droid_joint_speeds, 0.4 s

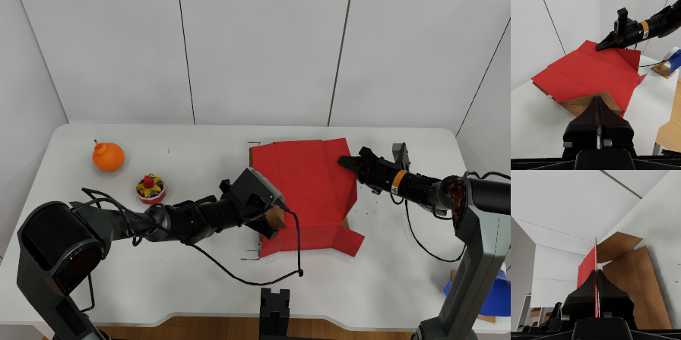R joints -10 112 -50 -71 -60 105, 435 -188 159, 62 74 -27, 4 -37 -93, 3. L joints -42 96 -42 16 -19 -12, 306 -13 179, 56 -66 -50, -77 -64 0, 0. Camera -235 9 980, 62 1 -79, 2 -100 0

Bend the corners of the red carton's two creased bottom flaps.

[0.00, 0.00, 0.00, 0.00, 0.00, 0.00, 1.00, 0.01, -0.01, 0.05, -0.04, -0.09, 0.05, 1.00]
